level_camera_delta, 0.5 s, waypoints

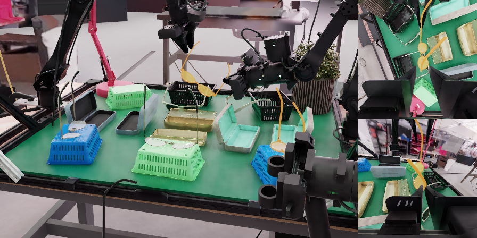R 145 352 1262, -79 26 56, 52 -20 83, 4. L 27 264 1314, 27 96 7, -52 21 -83, 27. Camera 485, 0 35 94, 100 0 0

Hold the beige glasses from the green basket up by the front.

R500499500500500500496 L460515525489500480528
